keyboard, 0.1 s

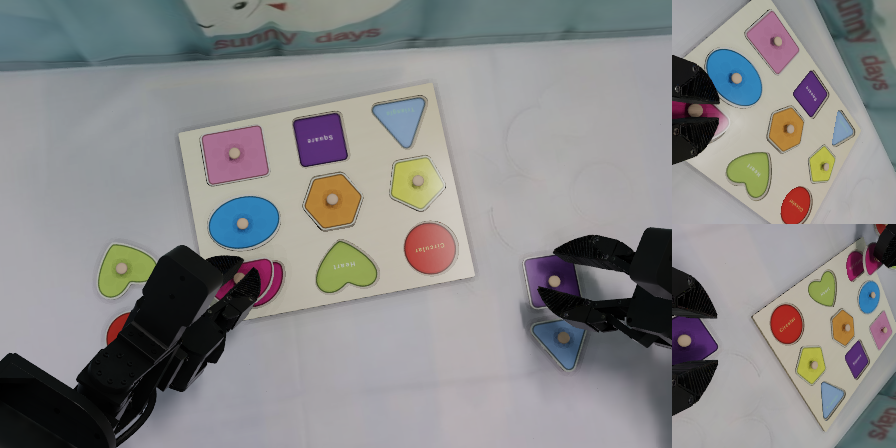R 234 897 107, -58 77 26, 41 0 91, 37. L -101 895 106, 38 76 52, 80 0 -60, 12. Camera 952, 0 98 18, 100 0 0

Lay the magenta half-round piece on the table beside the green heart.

R> a2 r1 w1 L> a1 w1 x10
